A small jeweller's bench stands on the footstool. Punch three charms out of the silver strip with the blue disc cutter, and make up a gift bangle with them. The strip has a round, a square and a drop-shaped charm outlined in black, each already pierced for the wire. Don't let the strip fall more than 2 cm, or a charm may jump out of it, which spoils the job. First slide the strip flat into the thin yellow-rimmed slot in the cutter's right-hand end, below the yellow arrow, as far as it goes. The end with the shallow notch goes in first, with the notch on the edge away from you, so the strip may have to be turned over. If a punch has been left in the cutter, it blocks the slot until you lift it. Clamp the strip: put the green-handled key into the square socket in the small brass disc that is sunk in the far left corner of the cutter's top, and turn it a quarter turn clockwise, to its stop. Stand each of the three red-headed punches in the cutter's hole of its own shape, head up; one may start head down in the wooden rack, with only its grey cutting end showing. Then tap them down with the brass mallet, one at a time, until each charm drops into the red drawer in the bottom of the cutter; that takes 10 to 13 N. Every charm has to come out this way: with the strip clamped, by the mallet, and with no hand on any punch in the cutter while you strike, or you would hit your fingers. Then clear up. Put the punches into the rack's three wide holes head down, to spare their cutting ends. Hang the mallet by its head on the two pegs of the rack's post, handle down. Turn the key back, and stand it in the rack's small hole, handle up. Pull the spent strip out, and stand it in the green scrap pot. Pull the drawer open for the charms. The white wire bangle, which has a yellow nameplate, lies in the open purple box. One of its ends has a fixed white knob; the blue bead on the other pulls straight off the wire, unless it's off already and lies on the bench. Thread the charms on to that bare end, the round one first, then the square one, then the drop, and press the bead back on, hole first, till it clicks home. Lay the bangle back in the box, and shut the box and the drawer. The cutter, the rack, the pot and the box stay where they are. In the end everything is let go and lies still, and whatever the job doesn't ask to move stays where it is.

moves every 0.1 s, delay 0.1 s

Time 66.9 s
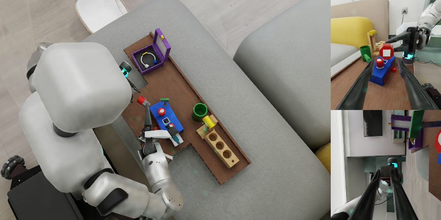C572 R491744328495494600495600506016e504727249 L480744336580490441441502419041e410726363

L511499492500499498500
L512499491
L511499492
L508499494
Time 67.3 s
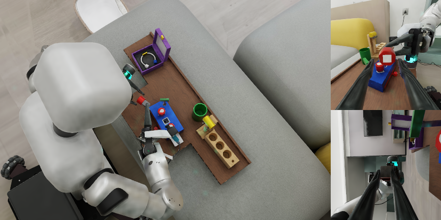C572 R491744328494494600495600506016e504727249 L484743334581489442442503419041e412728362

L506499496
L503500498
hold
L501501499500500499460
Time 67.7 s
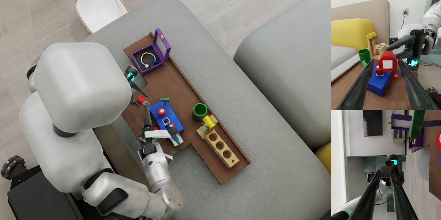C572 R491744328494494600495600506016e504727249 L486743332581489442442503419041e414729361

L501500499500500499460
L500500500500500500475
L500500500500500500475
L500500500500500500475
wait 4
R500500500500500500514
R500500500500500500513
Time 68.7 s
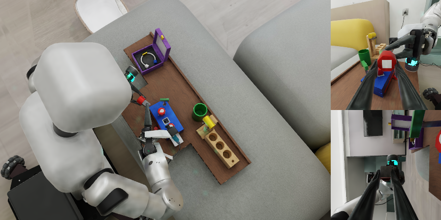C572 R491744328494494600495600506017e504727249 L486743332580489442442503419026e414730361

R500500500500500500510
hold
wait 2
R501501491
R501502482
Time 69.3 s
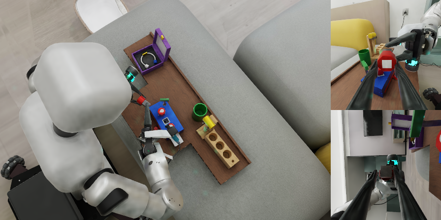C572 R491743327494493600495600507028e505727248 L486743332580489442442503419026e414729361

R505504474496498493500 L498500502501500501490
R509504471494496486500 L496500503502500502490
R513503475492495480500 L504499498511502509490
R515503480490494475500 L513497493520504515490
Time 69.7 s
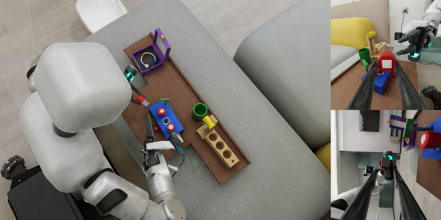C572 R493745317489500599510600501028e506722240 L486743332580495441441504420026e414728363

R516502482490494474500 L516494492522505515490
R516502482490495475500 L515495492522505516490
R516502482490494474500 L515497491522505516490
R516502482489494474500 L516499490522506515490
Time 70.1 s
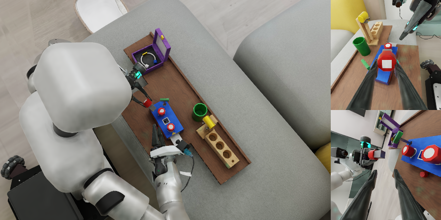C572 R499746310484518597542590490028e508714234 L491743330574531440434512426026e419725366

R516501482489494475500 L517503489521506515490
R516501482490494475500 L517506490521505515490
R517502482490494474500 L516511491522505516490
R517502482490494474500 L516513490522505516490
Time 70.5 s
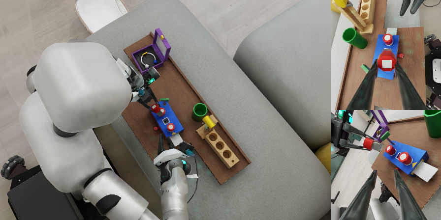C572 R506747301487542590578560484028e508705228 L499746325554571454424518438026e437724365

R517501482490494475500 L516515490521505516490
R516501482490494475500 L516516490521505516490
R515501483491495476500 L511516493513504510490
R514501484491495478500 L505515496505502503490
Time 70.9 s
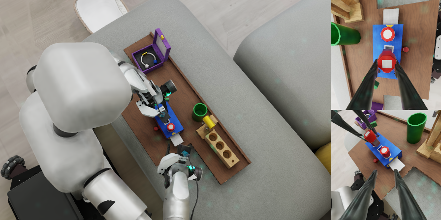C572 R513747294498558581596523486028e506700224 L505754322532592476416516448026e453722358

R511501488493496484500 L501511499
R508500491496498489500 L500505498
R504500495498499494500 L500503499
L499503500e502495502
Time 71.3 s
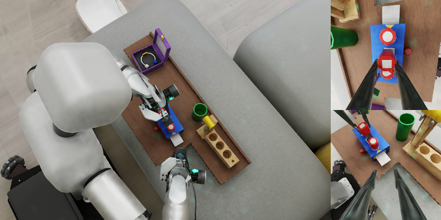C572 R517748289507564576600500490028e504698222 L506757321530593479415516449026e455722356

L499502500e502495503
hold
hold
hold
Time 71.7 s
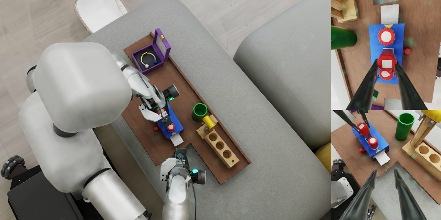C572 R517748289508564576600500490028e504697222 L505758321530593479415516450026e455721357

L500501500500500498508
L500502501499501496500
L498504500
L497504501
L497504500
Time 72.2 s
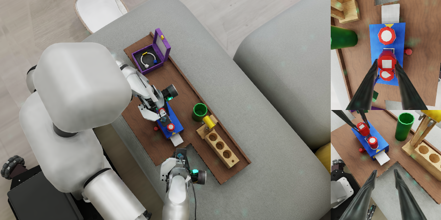C572 R517748289508564576600500490028e504697222 L505758322533592478415518450026e455722357

L497504500
L501504499502500508500
L504503499505500517500
L505501498505500514500
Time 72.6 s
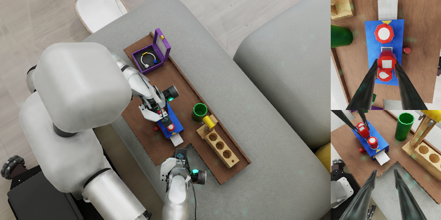C572 R517748289508564576600500490028e504697222 L505760322524595480414511450026e456721356

L504501498503500509500
L503500499501501504500
L502499499e504494501
Le503494502
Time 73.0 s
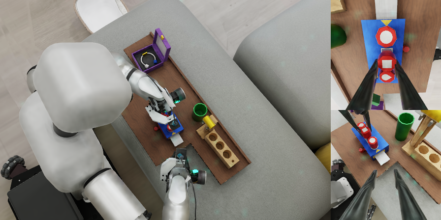C572 R517748289508564576600500490028e504697222 L506761321512598483413502451026e461719351

hold
hold
hold
L501501500500499499490
L500503500
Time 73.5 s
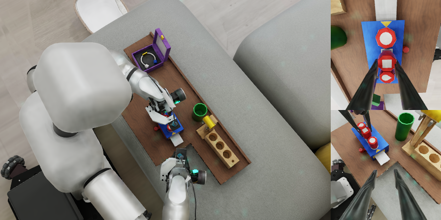C572 R517748289508564576600500490028e504698222 L506761321512598483413502451026e462718352

R504501505504507498500 L500503501
R508502510508514496500 L500503501
R509504514512519495500 L500502501501500500514e503494501
R511505516514522493500 L500501500501500500512e504492502
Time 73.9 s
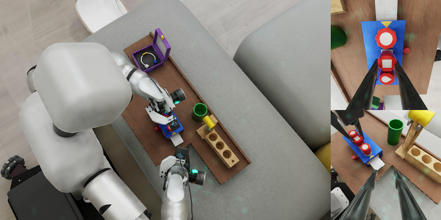C572 R520748292524556579597495474028e505700224 L506762321513598483413503450028e462718352

R511507516513522494500 L501500501501500500507
R512506516514522494500
R512505517514523493500 L499489501
R512506516514523493500 L498479502
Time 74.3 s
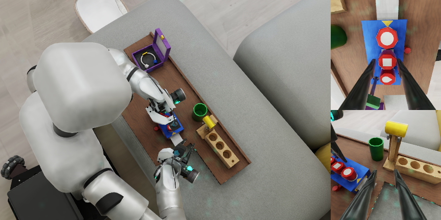C572 R526749299556534575581494442028e506712231 L506761321513598484413503450036e461716353

R513509514512521496500 L489477513496494495500
R517510513510521497500e464546525 L479480523492487491500
R513508510506511499500 L469489533489481488500e449497544
R510504508 L463494539486478485500e433496541
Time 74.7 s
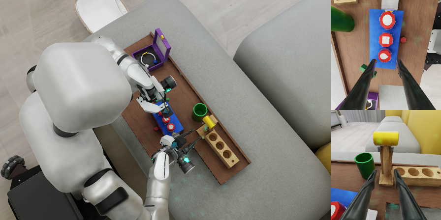C572 R532751306577518561562499422028e494732238 L500752328525594478421507438036e452714364

R506501504 L461497540487479486500
R502500501e491506502 L463497537488479487500
Re488507501 L472498527491484491500
R500503498 L480500519494489494500
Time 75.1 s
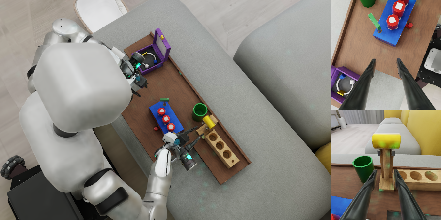C572 R534752308578516561562499421028e492734241 L485750344552581473445508417036e425711375

L490500509496495497500
L497501502
hold
hold
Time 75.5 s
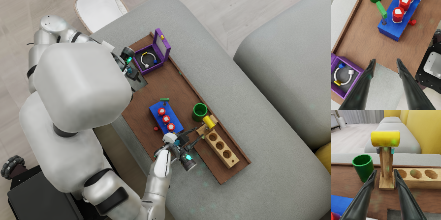C572 R534752307578517561561500421028e491735241 L482750347557578474451507413036e418708376

hold
hold
hold
hold
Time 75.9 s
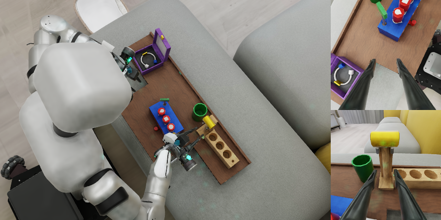C572 R534752307578517560561500421028e491735241 L482749347557578474451506413036e418708376

hold
R505501504
R509502508
R512501511
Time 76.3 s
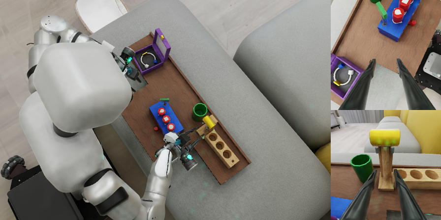C572 R535753308578517560561499421028e491736242 L482750347557578473451506413036e418708376

R513502511501500499500e497506516
R512501509e495506515
R510503507
R508500506
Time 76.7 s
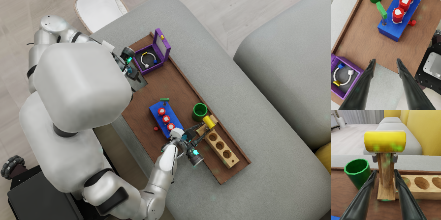C572 R540754312578517561561499421028e491737248 L482750347557578473451506413036e418708376

R506499505
R503499503
hold
R500499500501500500471
